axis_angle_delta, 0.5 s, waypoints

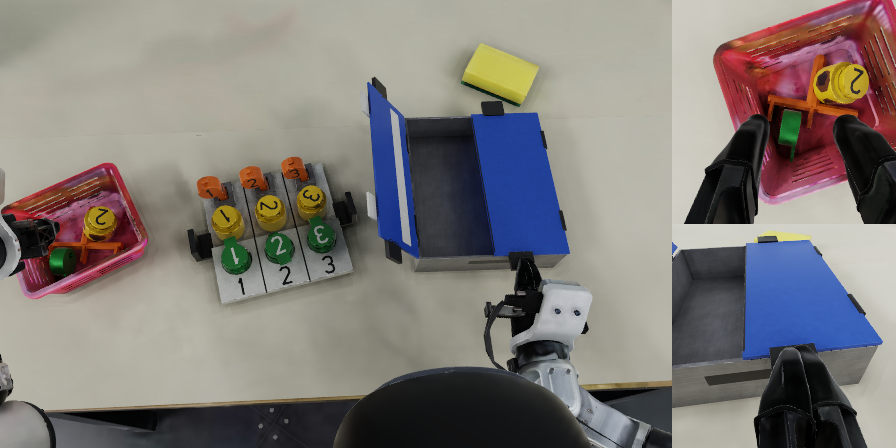R 287 -185 65, 97 -9 -21, -10 -99 -4, 0. L 338 397 121, 56 10 -82, 13 -99 -4, 34. Camera 76 54 682, 41 -2 -91, -4 -100 0

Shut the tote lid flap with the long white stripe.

right position: -3.0 4.4 0.8; rotation: 0.00 0.07 1.00 6.2
left position: 0.0 0.0 0.0; rotation: 0.84 -0.20 0.51 0.1; gripper: 3.4
